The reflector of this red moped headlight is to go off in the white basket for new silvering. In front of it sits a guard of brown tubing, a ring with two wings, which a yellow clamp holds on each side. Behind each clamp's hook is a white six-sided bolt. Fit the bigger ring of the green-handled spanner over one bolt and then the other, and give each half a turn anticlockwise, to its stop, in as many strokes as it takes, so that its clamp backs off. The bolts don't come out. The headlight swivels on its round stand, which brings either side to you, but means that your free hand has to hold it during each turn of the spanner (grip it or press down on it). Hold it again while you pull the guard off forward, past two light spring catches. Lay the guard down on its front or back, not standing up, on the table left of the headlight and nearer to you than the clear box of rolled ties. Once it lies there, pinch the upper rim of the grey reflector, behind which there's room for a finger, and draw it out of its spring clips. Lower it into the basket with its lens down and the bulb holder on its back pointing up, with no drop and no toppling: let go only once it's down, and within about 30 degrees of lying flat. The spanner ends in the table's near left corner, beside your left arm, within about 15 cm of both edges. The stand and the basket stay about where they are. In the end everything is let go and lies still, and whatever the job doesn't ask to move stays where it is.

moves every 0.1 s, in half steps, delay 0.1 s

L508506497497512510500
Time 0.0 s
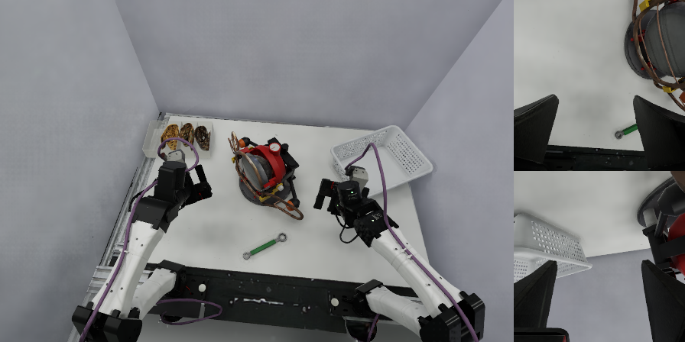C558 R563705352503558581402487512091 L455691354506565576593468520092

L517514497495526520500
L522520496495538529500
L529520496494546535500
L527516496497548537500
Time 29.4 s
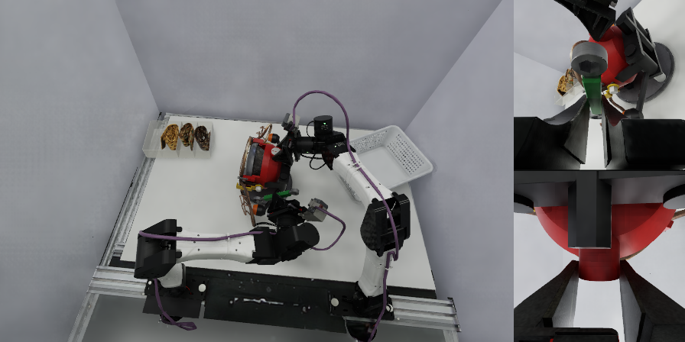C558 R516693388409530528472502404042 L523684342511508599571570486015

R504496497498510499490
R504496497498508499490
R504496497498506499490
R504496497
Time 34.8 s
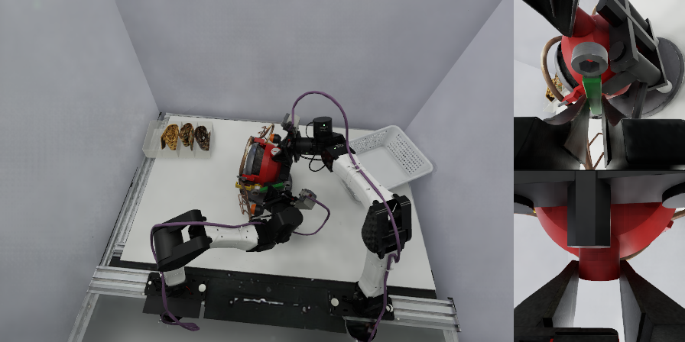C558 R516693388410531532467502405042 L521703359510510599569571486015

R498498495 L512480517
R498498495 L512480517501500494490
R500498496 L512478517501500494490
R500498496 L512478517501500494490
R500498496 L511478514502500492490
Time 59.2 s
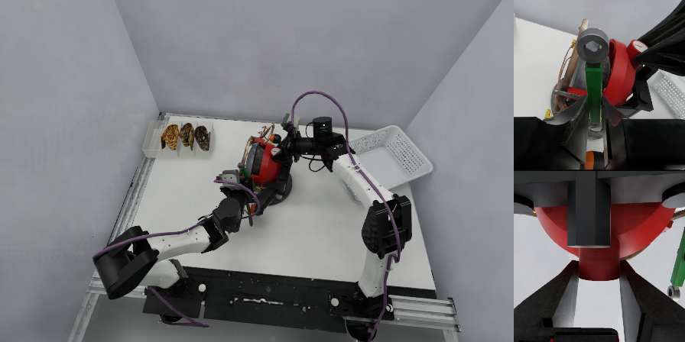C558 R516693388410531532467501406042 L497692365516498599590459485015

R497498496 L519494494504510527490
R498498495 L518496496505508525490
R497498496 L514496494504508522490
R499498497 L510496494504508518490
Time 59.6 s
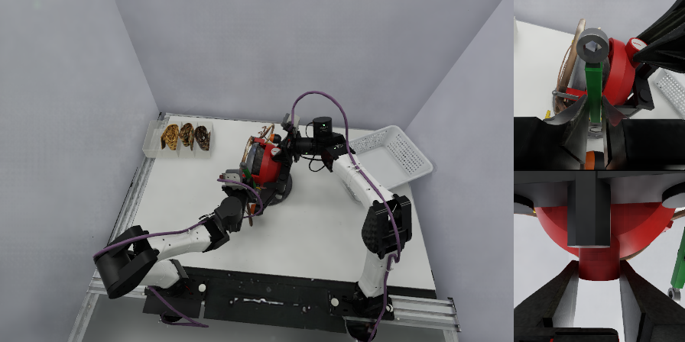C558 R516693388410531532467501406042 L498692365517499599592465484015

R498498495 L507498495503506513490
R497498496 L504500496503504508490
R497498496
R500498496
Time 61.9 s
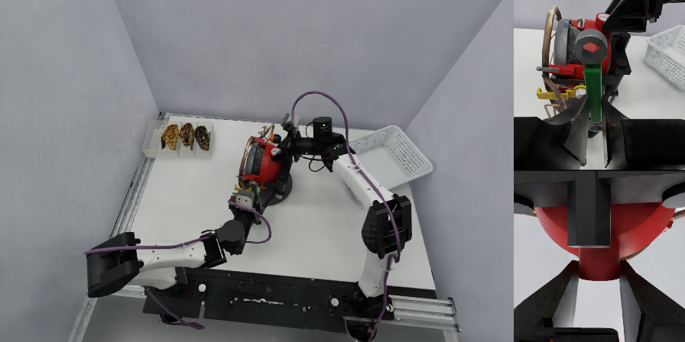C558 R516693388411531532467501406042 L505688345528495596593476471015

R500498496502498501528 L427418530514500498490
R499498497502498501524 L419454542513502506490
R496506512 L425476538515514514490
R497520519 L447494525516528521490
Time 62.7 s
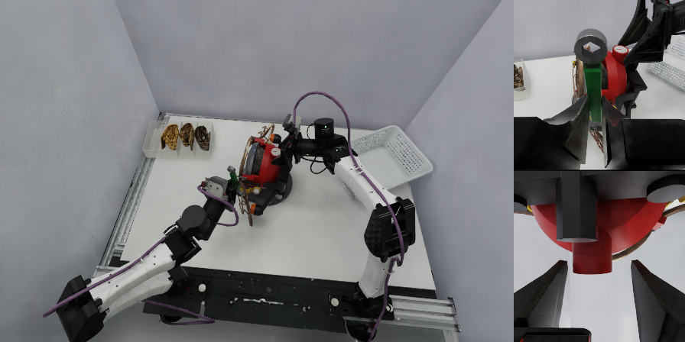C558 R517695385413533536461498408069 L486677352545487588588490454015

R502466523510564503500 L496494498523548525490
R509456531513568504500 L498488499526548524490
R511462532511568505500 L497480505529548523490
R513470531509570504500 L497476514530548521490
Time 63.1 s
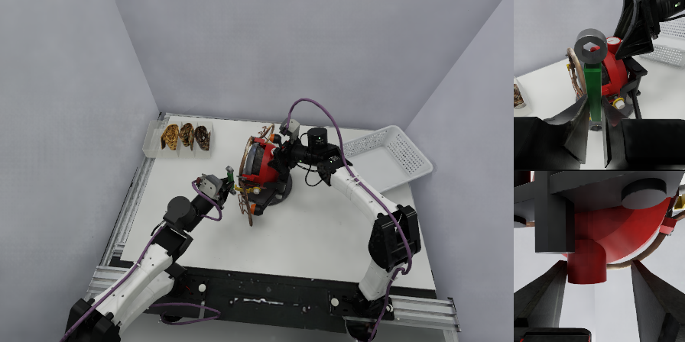C558 R515694386427534559437499423069 L483682354567492574575505434015

R516476530509572504500 L490466529535548520490
R518476527509572504500 L485444539541550516490
R521474526509558504500 L487426530545538509490
R521474524509550504500 L487426527546532507490
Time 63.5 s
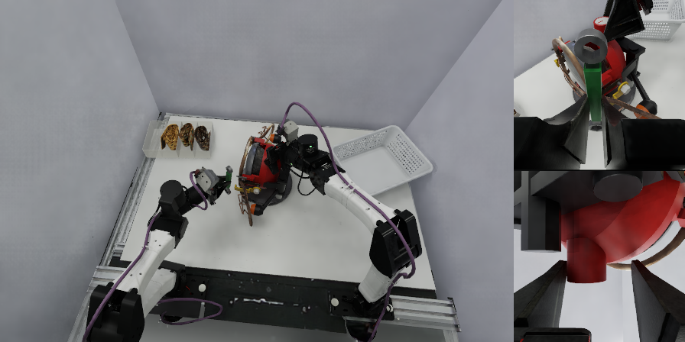C558 R514694387443535574421500439069 L480686360580498561560510421015

R522474522509542504500 L486436520544524506490
R521472520511538505500 L477446529539518506490
R516472517511534505500 L470454537534510504490
R514472516511530505500 L472456533531508504490
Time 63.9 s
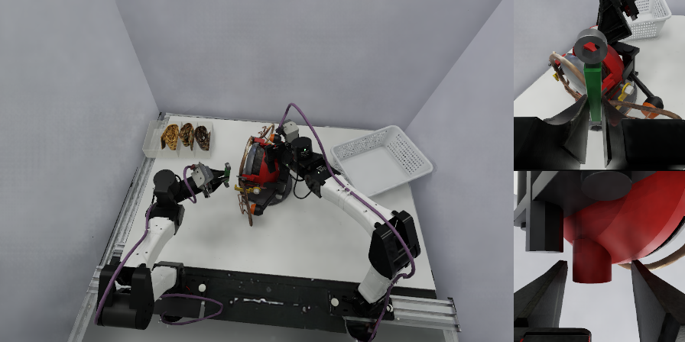C558 R515694389453535581413501450069 L479685362588495548548518414015

R513472513511526505500 L476454530531504504490
R513472513511524505500 L474456530530502504490
R511474514509520504500 L478458527526498502490
R512474513509534504500 L479462525524494501490
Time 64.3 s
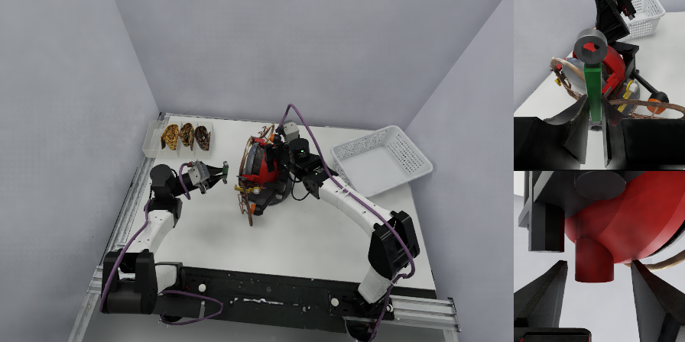C558 R515694389459535584410501456069 L477684363591494542542522412015

R512472513509546504500 L481462524522492500490
R512474513510558503500 L481460524521490499490
R514474516508566502500 L479462525518488500490
R522478522508572502500 L479464525518486500490
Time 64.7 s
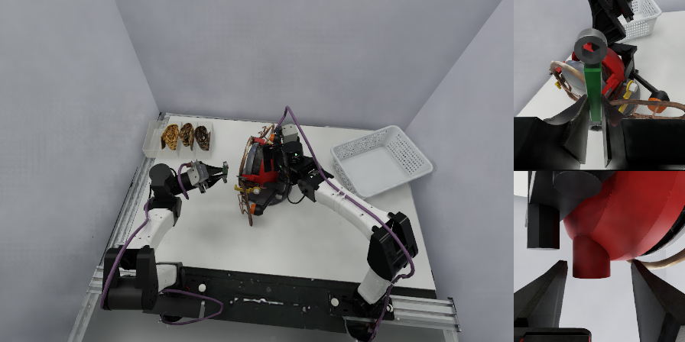C558 R514691388472533590404500471069 L477684363592493540540525412015

R526494524504576500500 L481468524516488499490
R531510518501576498500 L487478516512490499490
R533512514501576498500 L492488512505492498490
R534510508502576496500 L496496509501494498490
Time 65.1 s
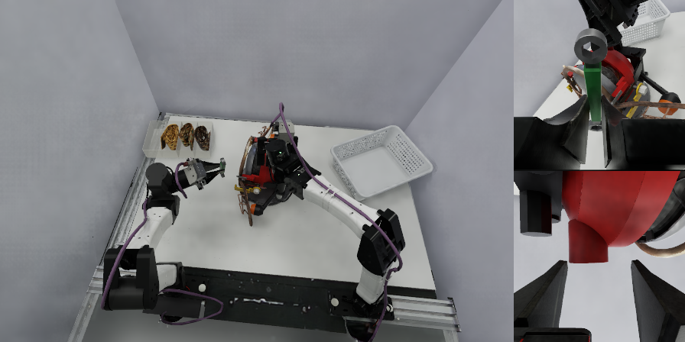C558 R514690392501532595400498502069 L476680365590490542543531415015

R535506506502576496500 L497500505
R535512502503560495500
R537524498502542492500
R534526495503528490500
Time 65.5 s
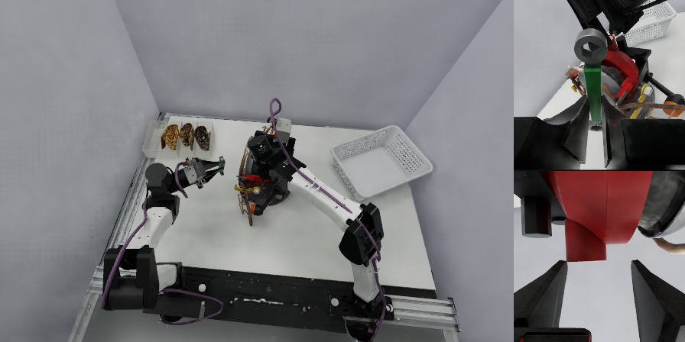C558 R515690393520533592402497522069 L475679366589490544544532416015

R527516500504520491500
R521514502504516491500
R520516501503514490500
R518516500503514490500
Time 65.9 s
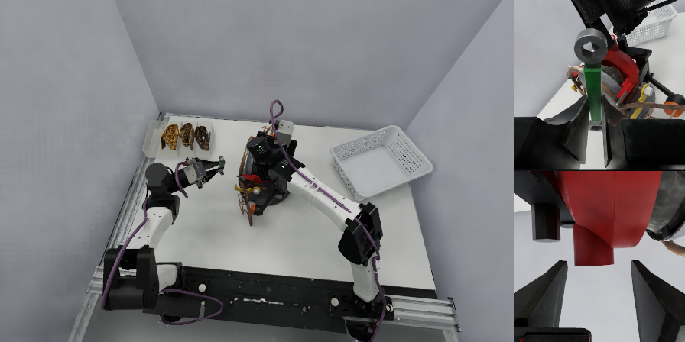C558 R516690393522533592403496525069 L475679366589490544545532416015

R518516500503514490500
R517516502503512490500
R513516502501510489500
R509512500500506491500
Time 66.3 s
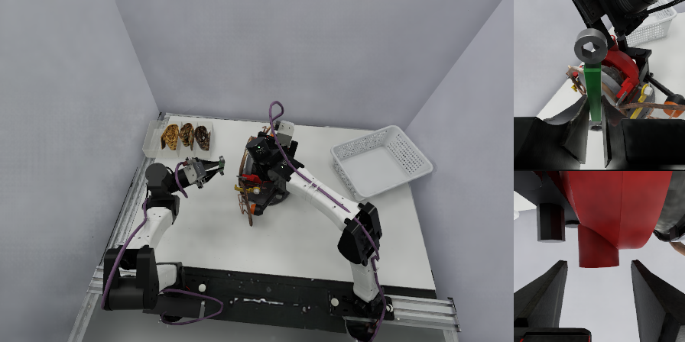C558 R518691393527531591404499529069 L475679366589490544545531416015

R503504499
R500494500
R500492500
R499494502
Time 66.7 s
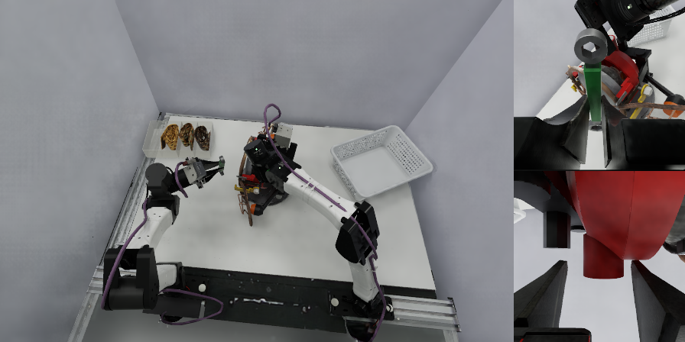C558 R518693393530531590405501531069 L475679366589490544545531416015

R499494502
R499494502
R499494502
R499494502
R499494502
R499494502
R499494502501500503460
R499494502501500503460
R497494501501500503470
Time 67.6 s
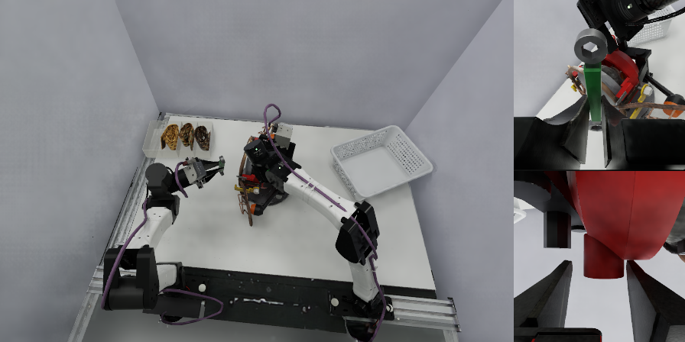C558 R517693393528531591405499530042 L475680366589490544545531416015

R505494498501500498487
R505494498501500498487
R505494498501502498487
R504494502501484498490
R504494506501468498490
R500494509501452498490
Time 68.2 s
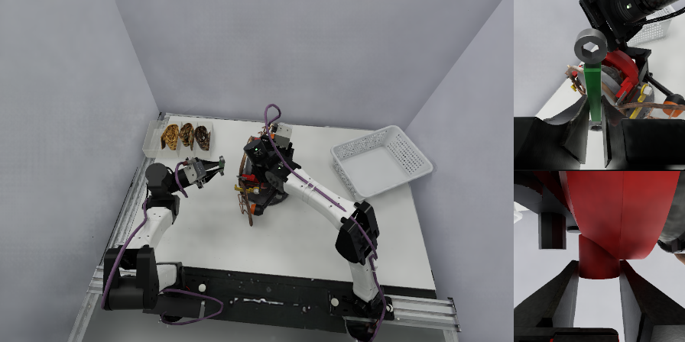C558 R517693394526530592404500527042 L475680366589490544545531416015

R495494511499442497490
R495494511499438497490
R492494512499436497490
R490494511499434497490
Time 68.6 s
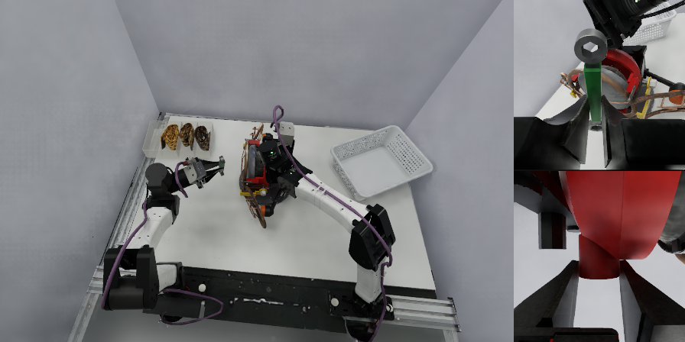C558 R517693394503530595400500503042 L475680366589490544545531416015

R488494510499432497490
R488494510501432498490
R487494509503430499490
R485494508504430500490
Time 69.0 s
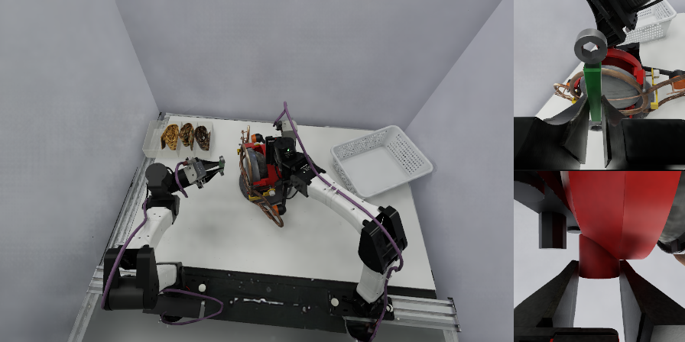C558 R516693395477532592403501475042 L475680366589490544545531416015

R483494507506430501490
R481494506506430501490
R482494504506432501490
R480494504506432501490
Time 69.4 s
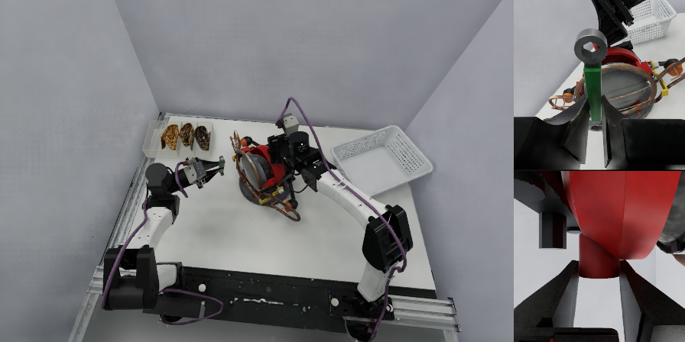C558 R515693395452533581414501449042 L475680366589490544545531416015

R480494504505430503490
R484494501505446503490
R486494497505462503490
R488494496505476503490
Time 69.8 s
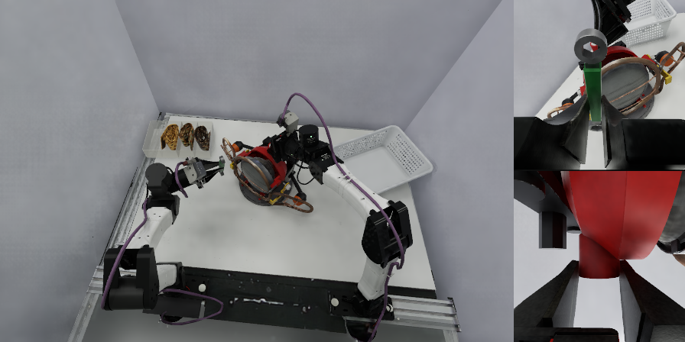C558 R514693396435532569427501432042 L475680366589490544545531416015

R492494498504482502490
R492494498504482502490
R493494496504484502490
R493494496504486502490
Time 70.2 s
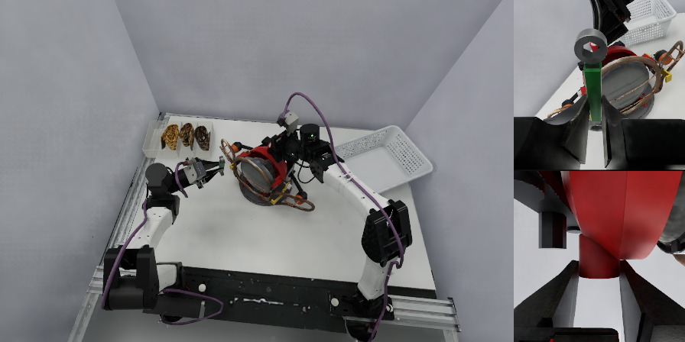C558 R514693396433532567429501429042 L475680366589490544545531416015

R493494496504490502490
R493494496504492502490
R495494497502494501490
R495494497
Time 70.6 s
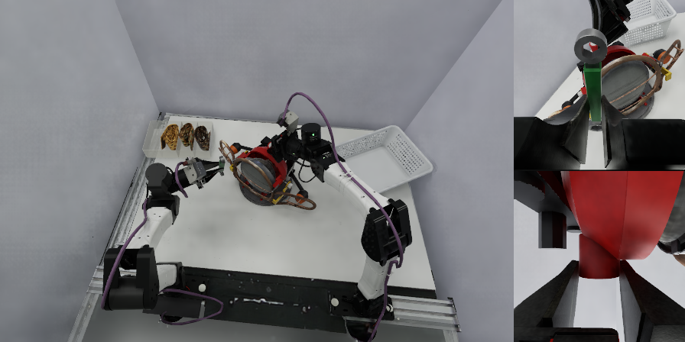C558 R514693396431531565432501427042 L475680366589490544545531416015

R496494496
R496494496
R496496496
R497496496
R497496496
R497494496502498501528
